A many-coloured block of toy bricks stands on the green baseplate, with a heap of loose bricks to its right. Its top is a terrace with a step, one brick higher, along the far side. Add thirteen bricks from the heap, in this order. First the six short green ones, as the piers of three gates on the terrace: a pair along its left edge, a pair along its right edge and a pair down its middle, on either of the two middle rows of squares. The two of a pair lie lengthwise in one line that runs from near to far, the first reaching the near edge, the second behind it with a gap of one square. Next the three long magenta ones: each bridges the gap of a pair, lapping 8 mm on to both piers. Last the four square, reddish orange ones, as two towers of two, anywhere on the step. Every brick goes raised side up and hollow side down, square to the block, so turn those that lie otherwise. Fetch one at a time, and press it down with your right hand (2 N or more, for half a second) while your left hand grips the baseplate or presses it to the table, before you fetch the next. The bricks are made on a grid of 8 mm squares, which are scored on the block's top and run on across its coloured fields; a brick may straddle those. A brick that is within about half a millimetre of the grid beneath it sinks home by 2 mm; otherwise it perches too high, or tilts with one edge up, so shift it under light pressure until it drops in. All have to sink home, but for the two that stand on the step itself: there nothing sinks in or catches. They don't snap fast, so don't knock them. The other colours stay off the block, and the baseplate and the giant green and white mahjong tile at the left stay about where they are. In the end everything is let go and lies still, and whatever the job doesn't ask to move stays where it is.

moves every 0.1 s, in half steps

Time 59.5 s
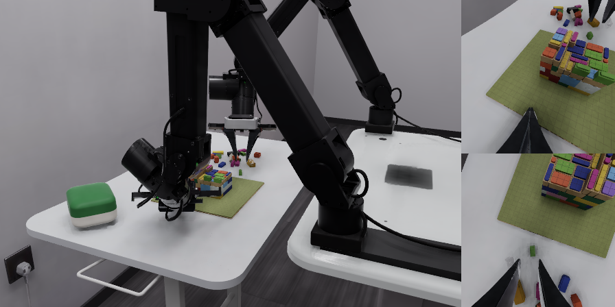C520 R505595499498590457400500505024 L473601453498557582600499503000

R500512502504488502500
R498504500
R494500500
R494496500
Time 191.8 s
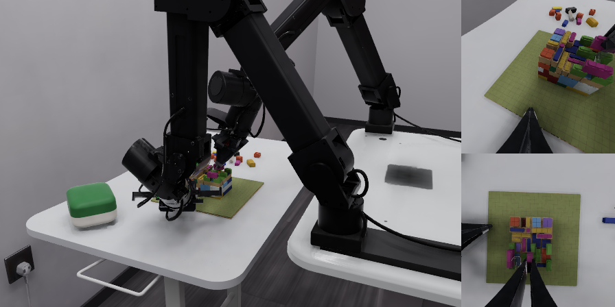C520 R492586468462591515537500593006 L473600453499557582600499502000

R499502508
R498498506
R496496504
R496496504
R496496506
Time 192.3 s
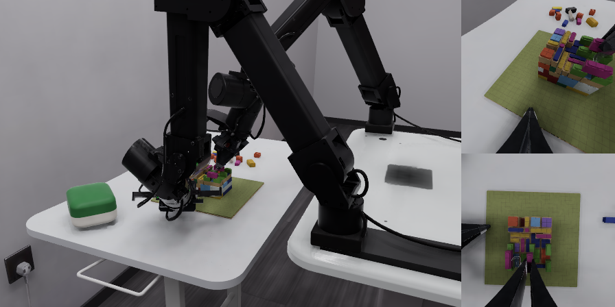C520 R492587469462591515538500593006 L473600453499557582600499502000

R496494506
R498496504
hold
hold
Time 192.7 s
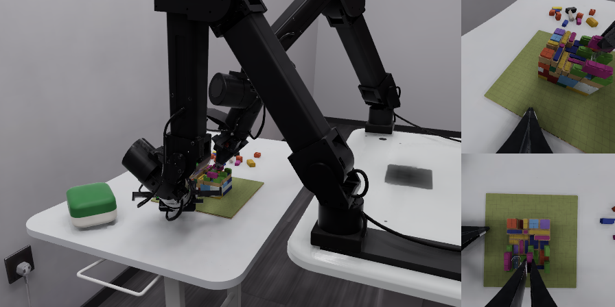C520 R492587469461590517538499592006 L473600453499557582600499502000

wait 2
R502502500 L498506500
R504506500 L498512500
R502508500 L500518496498498498500
R500508500 L504520494496498496500
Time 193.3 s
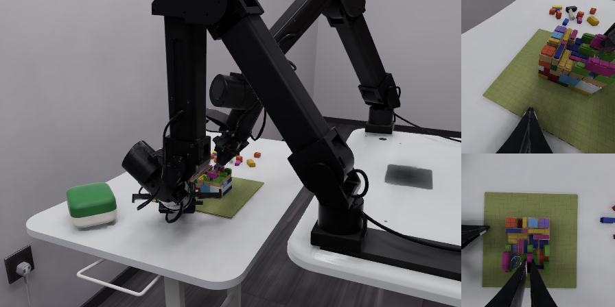C520 R492587469461590517538499592006 L473601453499556583600499502000

R500508500 L505522490492496495500
R500508500 L507528485488496495500
R504512502 L505528486488494495500
R506518502502498496500 L505526486490494495500
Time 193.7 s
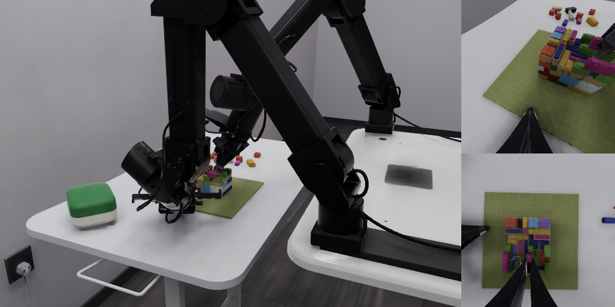C520 R492588469460590517538500592006 L473601453499556583600499502000

R512522503501498492500 L505526486490496495500
R518524503501498490500 L505526486490496495500
R518524503501498490500 L505526486488494495500
R516522503501498490500 L505524486488494495500
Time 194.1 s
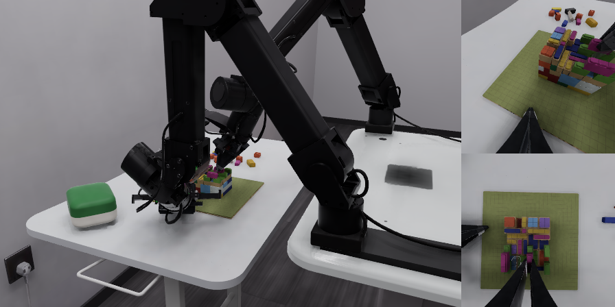C520 R492588469460590517538499592006 L473601453499555584600499502000

R516522503501498490500 L505524486488494495500
R516522503501498490500 L503524486488496495500
R516522503501498490500 L501514492492496499500
R516522503501498490500 L498504496496498500500
R508512501500498496500 L498498498496498502500
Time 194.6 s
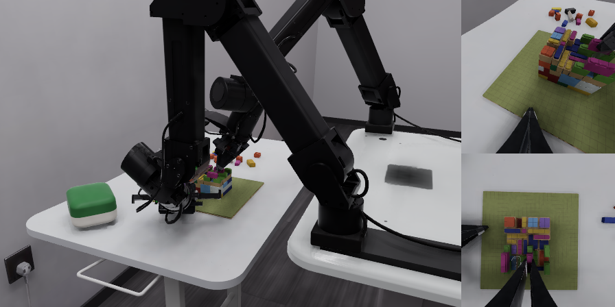C520 R492588469460590518538499592006 L473601453499555583600499502000

R502504498498500500500 L498492498498498502500
R498500498 L498492498
R496498498498500500500 L498490500
R496498498 L498490502
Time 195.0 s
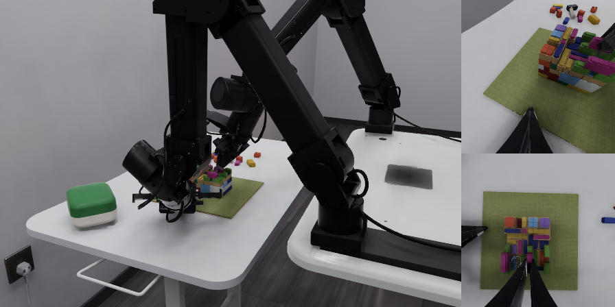C520 R492588469460590518538499592006 L473601452498557582600499503000

L498490502
L498490504
L498490504
L496492504
L496490502
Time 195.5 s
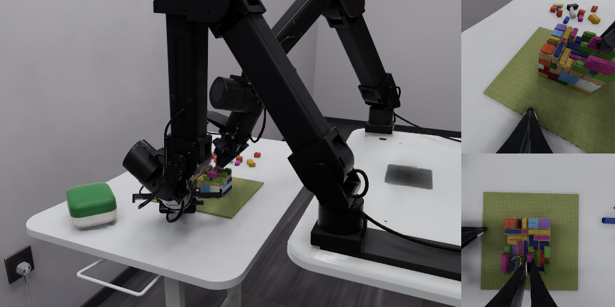C520 R492588469460590517539499592006 L473601452498558582600499503000

L498490504
L498492504
L498494504
L498494504
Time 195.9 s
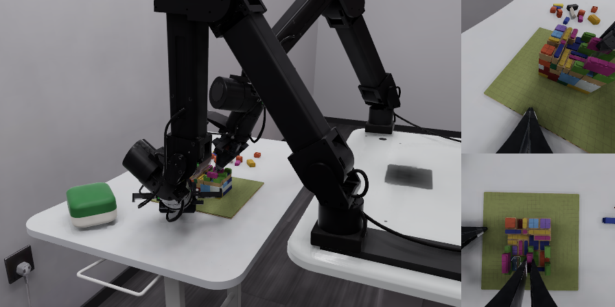C520 R492588469460590517539499592006 L473601452498558582600499503000

L498494504
L500496504
L500496502
hold
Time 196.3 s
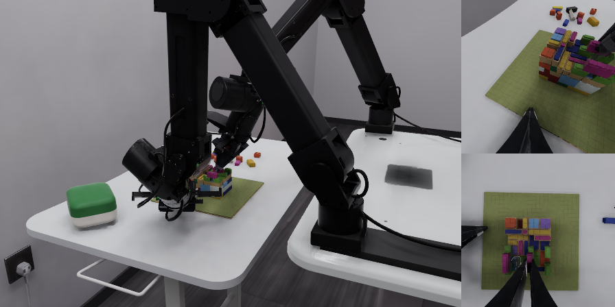C520 R492588469460590517539500592006 L473600453498557582600500503000

hold
hold
hold
R500500500500500502514
R500498500500500502513
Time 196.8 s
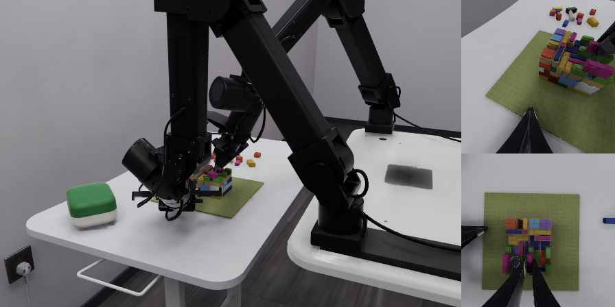C520 R492588469460590517539500592014 L473600453498556583600500503000

R500492500500500500508
R502486502
R502478502
R502472500
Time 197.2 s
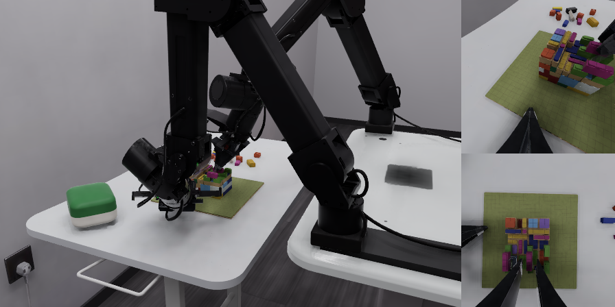C520 R492587469461590517539499592018 L473600453498556583600500503000

R503470508500488500500
R505476518500478498500
R509490537497450492500
R512502555497428488500
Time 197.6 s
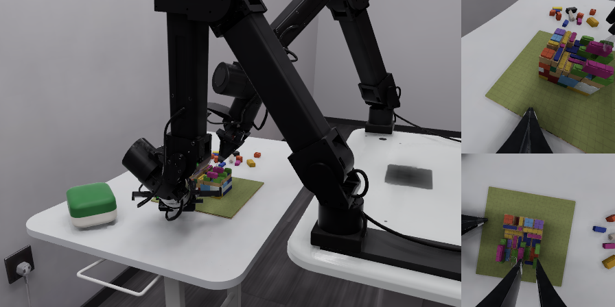C520 R494584475462592508519499598018 L473600453498556583600500503000

R513512569501406486500
R515518571503392486500
R519524571507384485500
R521528573509382485500
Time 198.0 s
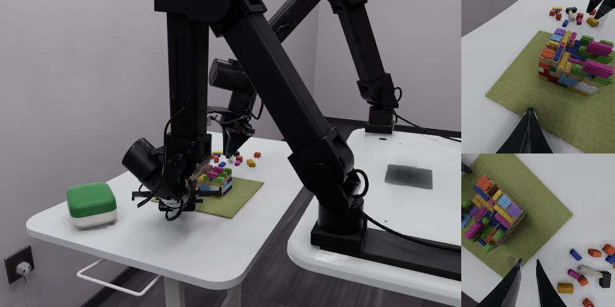C520 R496588491474596489458499591018 L473600453498556583600500503000

R525528574513382485500
R529534574515382485500
R529532570515388489500
R529528564515394491500
